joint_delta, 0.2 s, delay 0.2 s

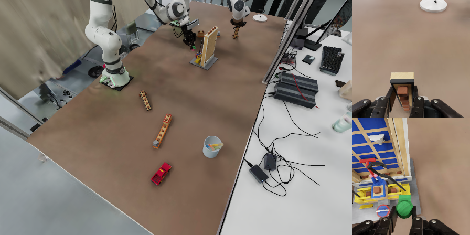R joints 82 22 -23 -119 -34 143 102, 370 -29 129, 48 -11 -87, -23 -97 0, 28. L joints -14 32 -8 -104 47 106 -138, 587 488 124, -2 71 -71, 100 3 0, 31. Camera 850 -1135 850, -29 50 -82, 87 49 -1

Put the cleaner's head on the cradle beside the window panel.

R460557546587506512434473 L500500500500500500500469
